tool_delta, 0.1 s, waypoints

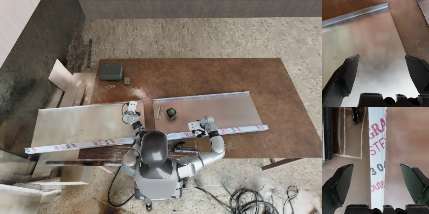R 245 1074 413, -24 97 -3, -7 1 100, 70. L -180 1100 576, 14 77 62, 97 0 -23, 70. Camera 1160, 1 87 49, 100 -1 0

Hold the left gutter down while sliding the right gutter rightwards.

done
